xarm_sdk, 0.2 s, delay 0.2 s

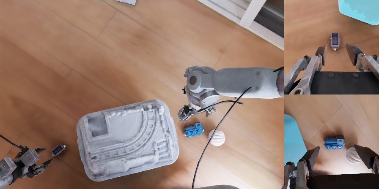R 335 -169 83, -19 -2 -98, 12 -99 -1, 83. L 280 363 79, 32 -53 -79, -85 -53 1, 44. Camera 117 53 1445, 24 -3 -97, -14 -99 0
right.set_servo_cartesian([335.4, -168.6, 82.7, -179.7, 11.1, 7.1])
right.set_gripper_position(693)
left.set_servo_cartesian([280.3, 363.5, 79.0, 179.6, -38.0, -57.8])
left.set_gripper_position(368)

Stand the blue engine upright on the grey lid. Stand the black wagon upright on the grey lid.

right.set_servo_cartesian([328.9, -165.0, 62.1, -179.7, 15.0, 6.3])
right.set_gripper_position(689)
left.set_servo_cartesian([286.5, 355.9, 65.2, 180.1, -38.2, -58.6])
left.set_gripper_position(373)
